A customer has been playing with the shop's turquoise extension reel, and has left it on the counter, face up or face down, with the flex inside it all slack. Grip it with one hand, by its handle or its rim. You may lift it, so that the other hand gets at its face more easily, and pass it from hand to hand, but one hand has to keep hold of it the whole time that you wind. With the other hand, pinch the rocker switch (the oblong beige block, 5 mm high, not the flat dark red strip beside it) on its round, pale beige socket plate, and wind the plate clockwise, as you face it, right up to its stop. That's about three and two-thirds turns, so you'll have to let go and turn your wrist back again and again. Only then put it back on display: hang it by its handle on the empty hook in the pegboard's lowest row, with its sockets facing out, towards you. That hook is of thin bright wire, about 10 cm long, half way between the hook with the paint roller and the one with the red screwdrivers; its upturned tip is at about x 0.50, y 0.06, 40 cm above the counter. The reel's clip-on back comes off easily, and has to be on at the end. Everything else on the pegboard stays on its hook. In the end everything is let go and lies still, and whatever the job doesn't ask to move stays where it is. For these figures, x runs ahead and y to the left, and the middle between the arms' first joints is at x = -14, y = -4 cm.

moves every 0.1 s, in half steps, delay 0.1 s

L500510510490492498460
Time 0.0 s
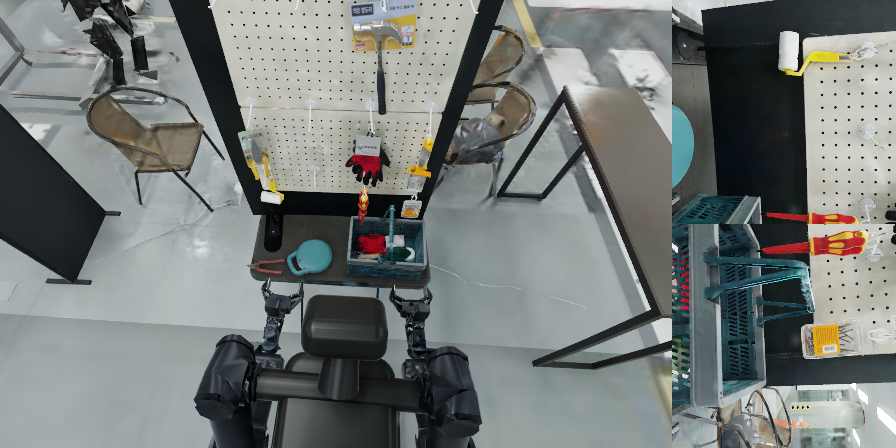C559 R567807376501505600600505499107e564766248 L456802379516504599599503484107e442765249

L499522518479486496460
L504528530469480494460e488504514
L504534540463472492460e491510530
L511530545461472490461
L509528547461472490474
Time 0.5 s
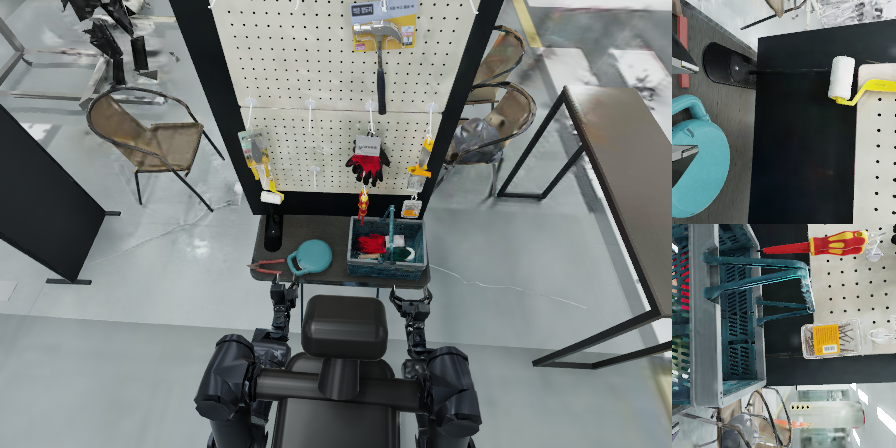C559 R567807376501505600600505499107e564766248 L454812384497531595600496504046e442766253

L508530548461472490488e505518583
L507528551463472492500e500516600
L504530553461472493500
L504530553461472493500
L503524549468474492500
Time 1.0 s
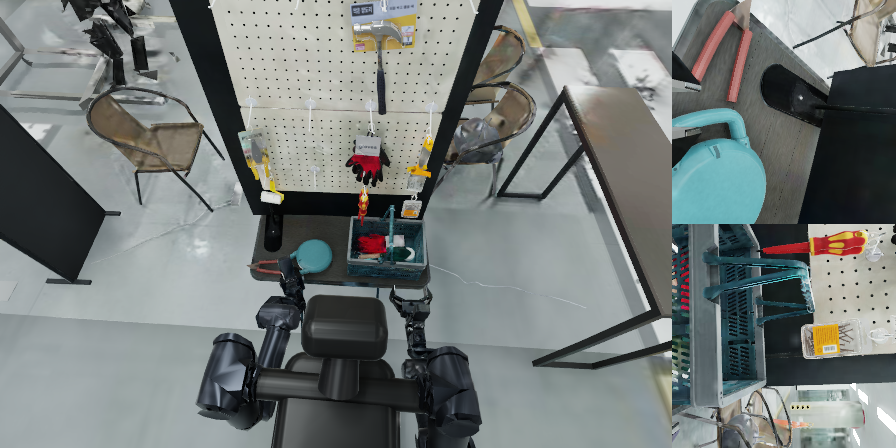C559 R567807376501505600600505499107e564766248 L455824394477566572594496534027e445770274

L502520544472478494500
L501516530478484495500
L500508526486490496500
L500504513494496499500
L499500506e492498512
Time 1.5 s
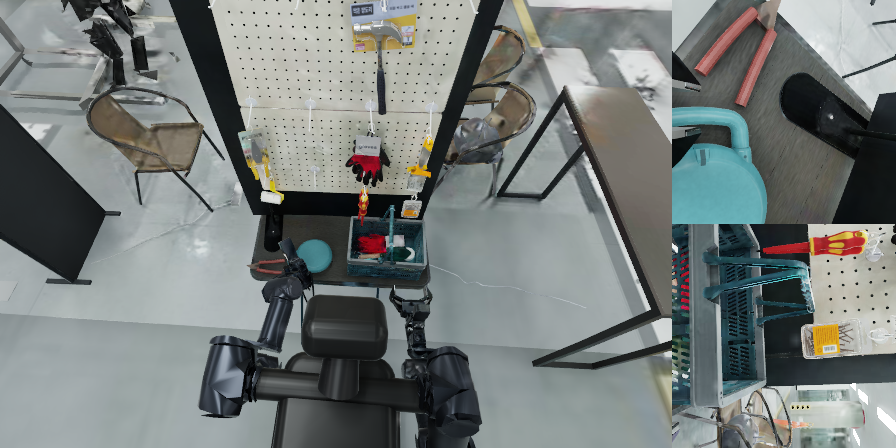C559 R567807376501505600600505499107e564766248 L455829401471580553587500549027e447767294

Le491498505
hold
hold
hold
L501516502
L502532506500502500500
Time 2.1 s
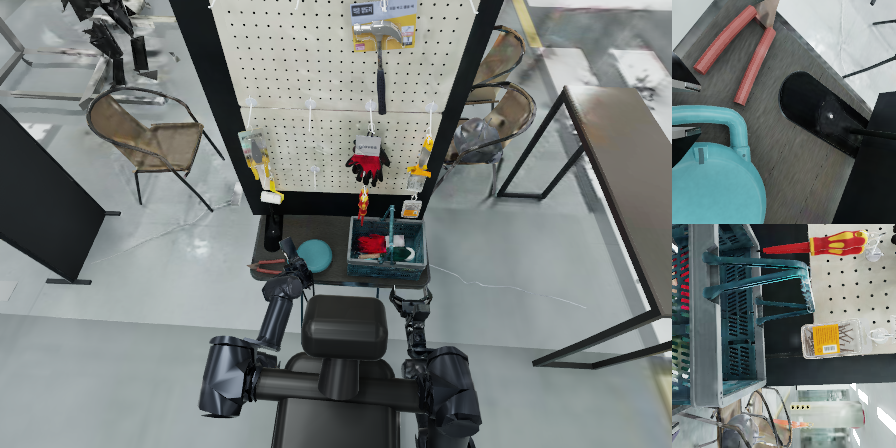C559 R567807376501505600600505499107e564766248 L455829401471580553587500549027e446767296

L498548514e478492527
L490552523500504500500e474486541
L484542525
L491530520
L494518515
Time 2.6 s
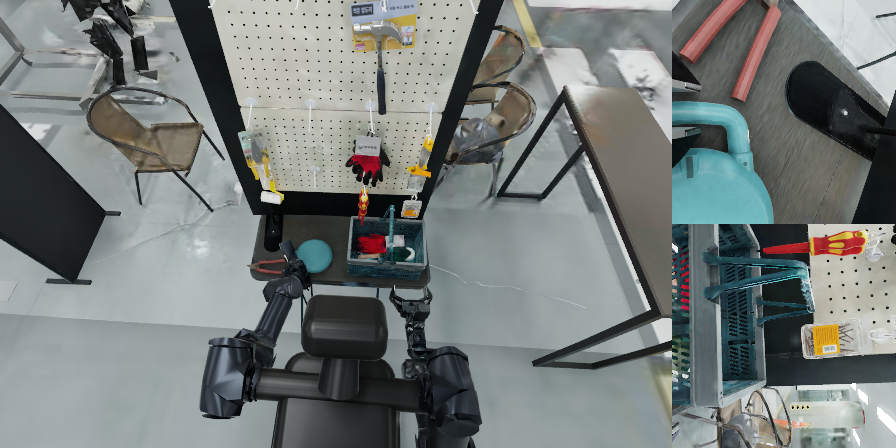C559 R567807376501505600600505499107e564766248 L454840406472580553588500547027e443765302

L498512510e482490522
L502504506e481492515
L495500504
hold
hold
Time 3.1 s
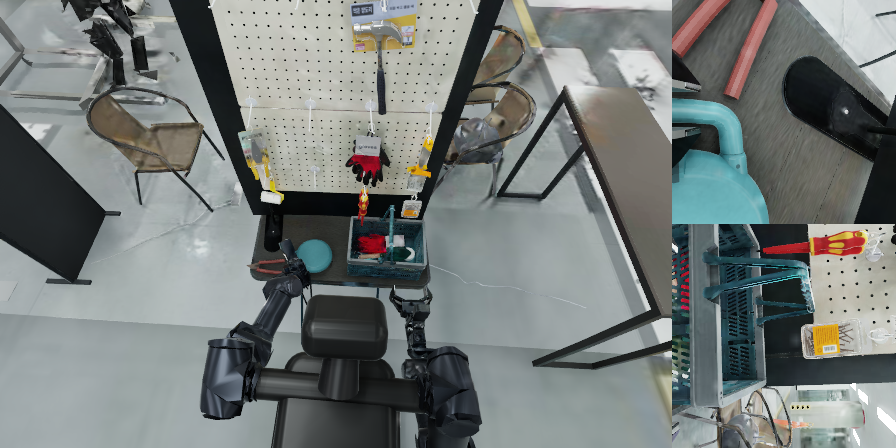C559 R567807376501505600600505499107e564766248 L453842407472580553588500547027e441763306

hold
hold
R485496491506498482468 L500500500500500500473
R473490483511498466468 L500500500500500500473
R452490469516496443475e532496498 L499500498500500500483
R438484460522496426492e543492493 L500500500500500500483e482494509
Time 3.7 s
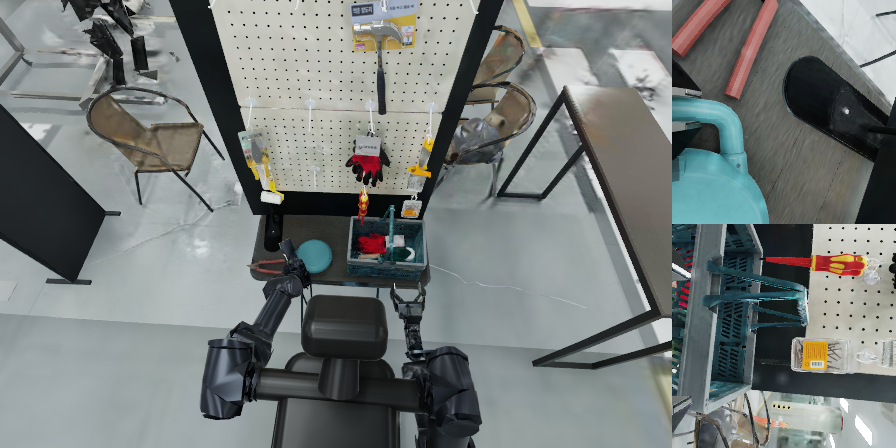C559 R563805374501498600599485499079e565766247 L453842407472580553588500547018e440763305

R428488455522492421500 L500478500500500500483e470496504
R429484457522492421500 L498458501
R434482456523494420500e527488476 L503424500506500495490
R437480456524496422500e532486477 L502404496510502490490
R428478455524494422500 L508396481526506474490
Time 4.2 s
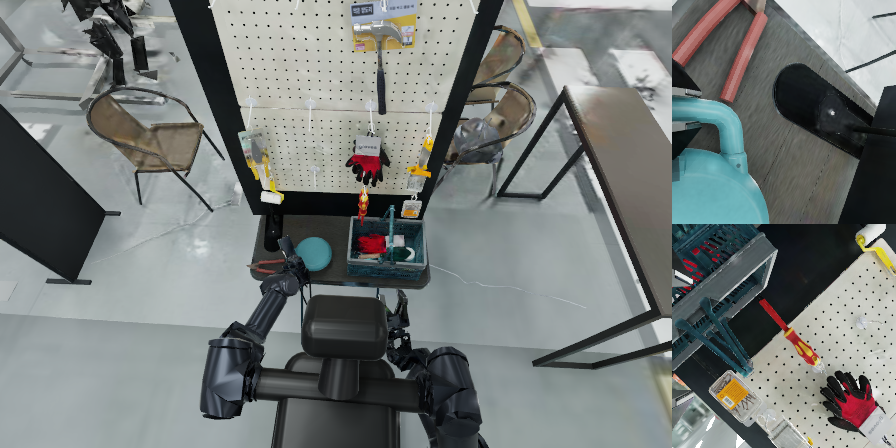C559 R548801365489481598568427493075e571764244 L453835406472580553588500547018e435764304

R428478455526494423500 L514400466538508464490e414508402
R433480454526494423500 L524428440546512455490e420502374
R433482454524496422500e512488477 L533448430551516449490
R433482454526496423500e515488483 L535468418550516444490
R427480453526494423500 L532474421550514444490
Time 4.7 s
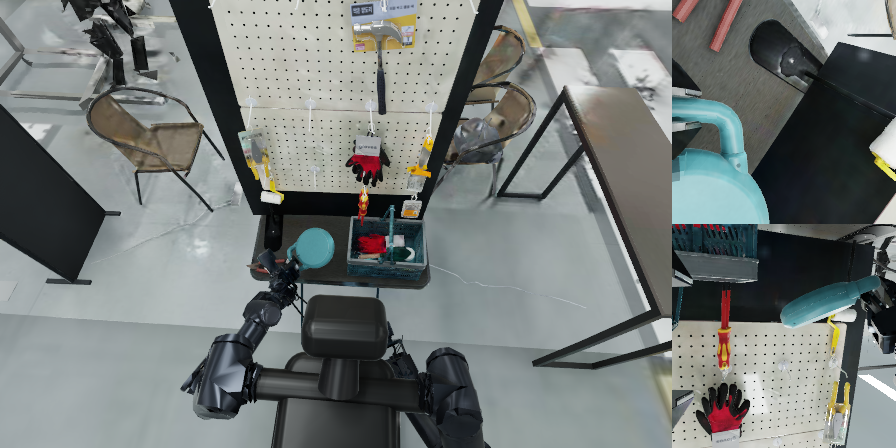C559 R528795353465475590492405471075e574761238 L459810398508554584583449525018e419765277

R431482455527496425500 L525482429544510452490
R433480454528496426500 L524488440536508458490
R429480469532496428500e509500505 L517492458523506468490
R425478486536496433500e506508521 L509496473515504478490
R423478536524496460500 L504494489510500487490
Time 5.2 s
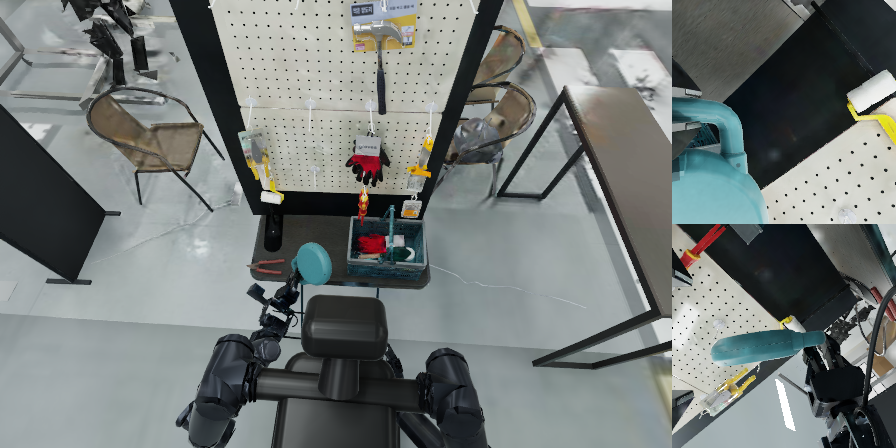C559 R509791343446484583435445447075e575760236 L465804384530514594560420493018e421764258

R429476577510498487500 L500498497501498494490
R441474583505500496500 L503496500e486498508
R453478569e488524568 L503496500e485496510
R463486556e498518565 L501494502
R463486547 L501496502
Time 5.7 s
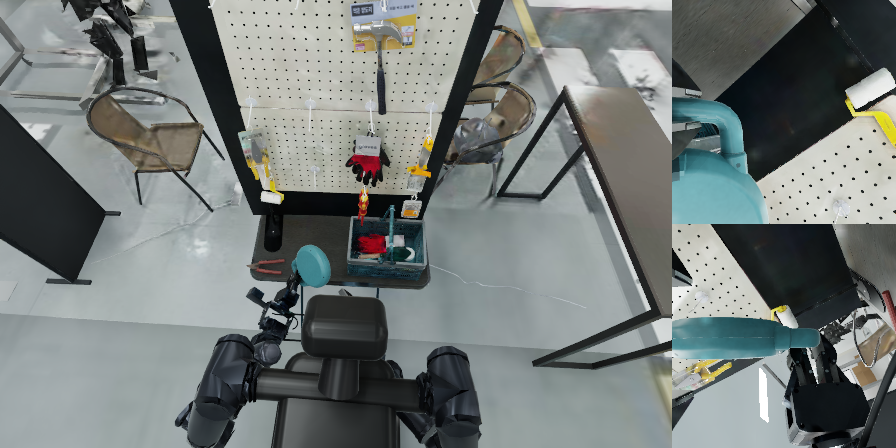C559 R496787357444485582429457444075e570765248 L465804383530512595557419492018e420764258

R470488542 L501496502
R473488537 L501496502
R481492528e506506546
R486494521e515504544
R489496509
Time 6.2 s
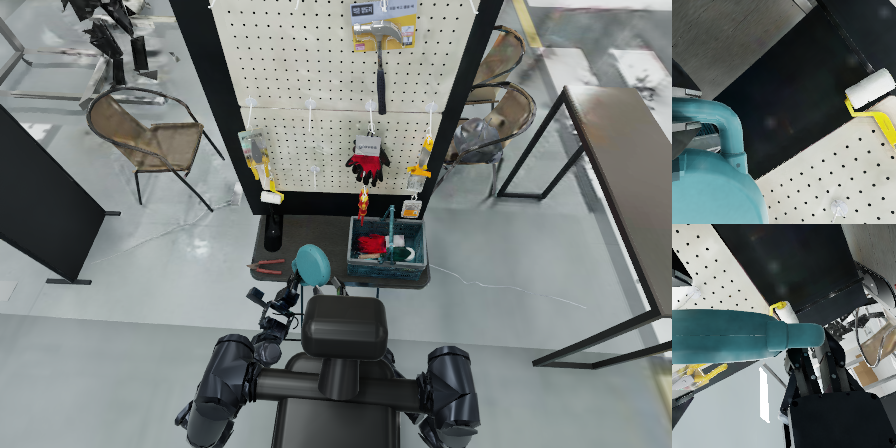C559 R489785367444485581430457443075e568768258 L466804383530511595556418492018e420764258

R495496504 Le492498506
Le492498506
hold
hold
hold
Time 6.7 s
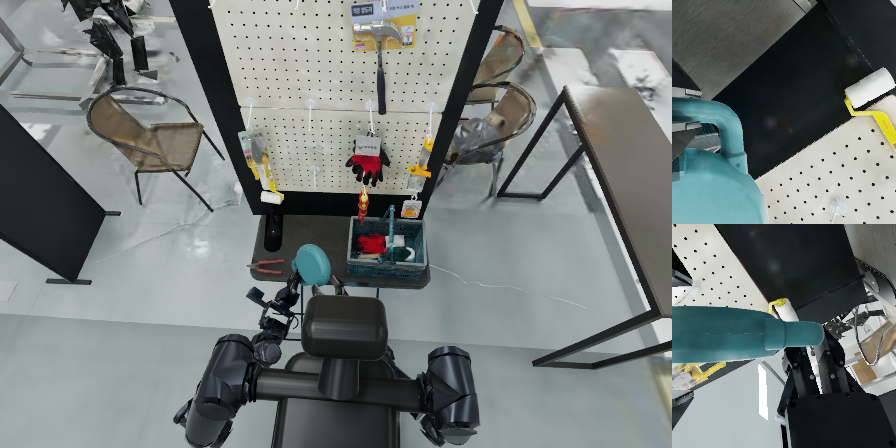C559 R488784368443485581430458443075e569768261 L466804383530511595556418492018e419763259

R501502502500500500460
R501502502500500500460
R500500500500500500460
R500498500500500500460e507500509
R499498498500500500460e507500509
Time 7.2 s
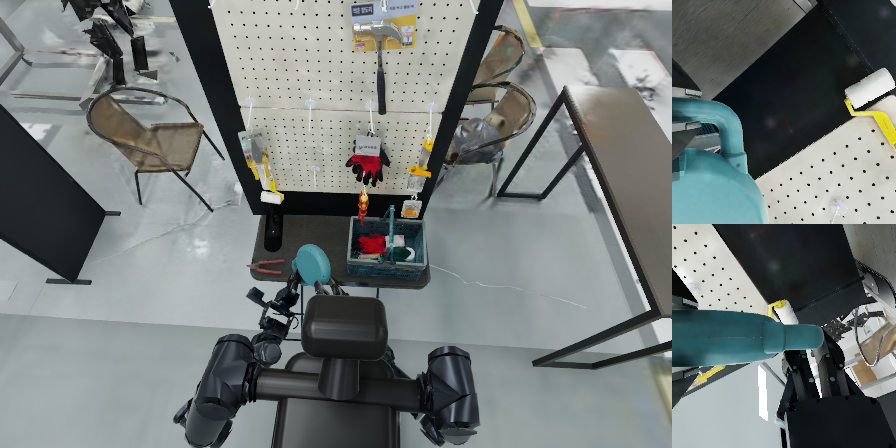C559 R488784368443485581430457443043e569768261 L466804383530511595556418492018e419763259

R499498498503500500460
R500498500501500502460
hold
hold
L500500500500500500514
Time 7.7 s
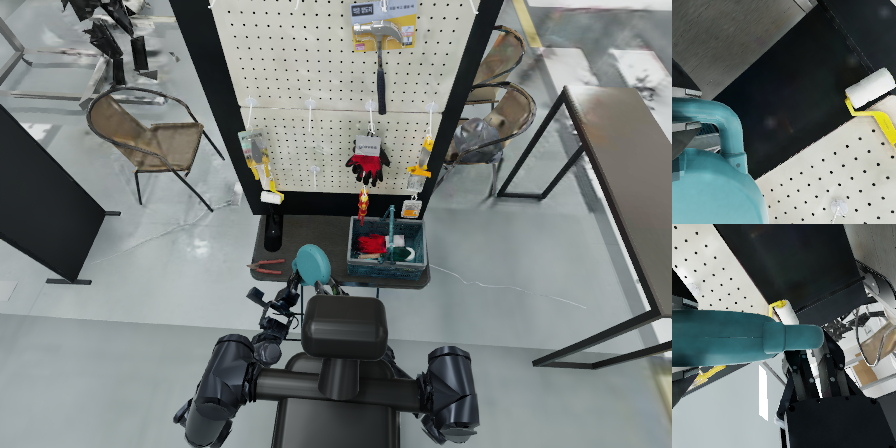C559 R488785368444484581430458443043e569768262 L466804383530511595556418492018e419763259

L500500500500500500510
L500500500500500500507
L500504497
L500504497
hold
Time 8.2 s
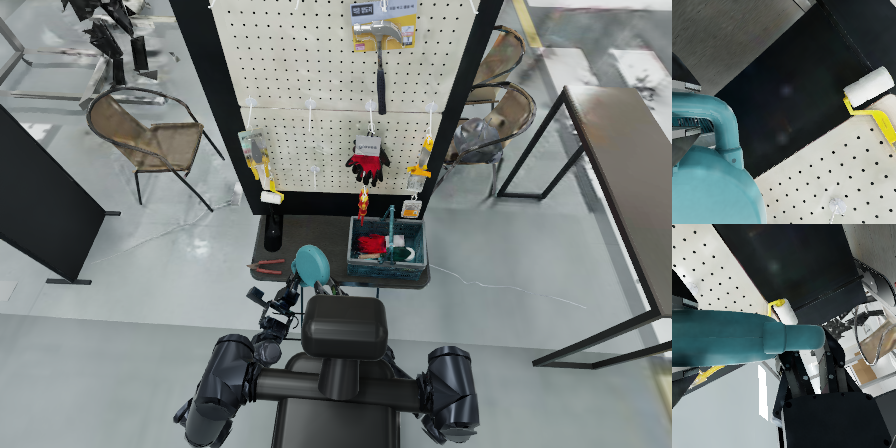C559 R488785368443485581430457443043e570768262 L466803383530511595556418491027e418763258

L494500479
L487496462
L475488433491500492500
Re515498516 L464478413484502487500
R500500500492496512490e517498515 L459468410475504479500
R495498497483492524490 L455462415468504472500
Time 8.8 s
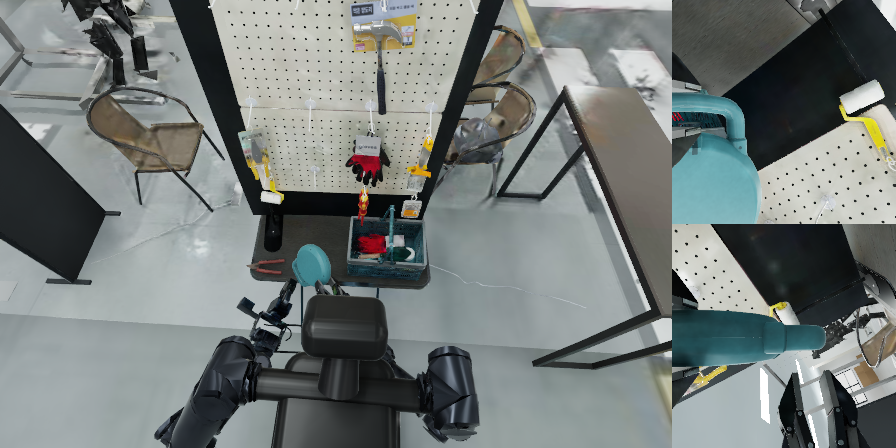C559 R488785368444485582430457444043e571768263 L461800372531514594551414495027e412757249

R496494495464490552490 L457450430464506468500
R495492491451486573490 L458448438461506464500
R495492491446486577490e512496490 L465452456466506471500
R497490493446484577490e516496495 L471462467470506475500
R494490489449482574490 L474464474473506476500
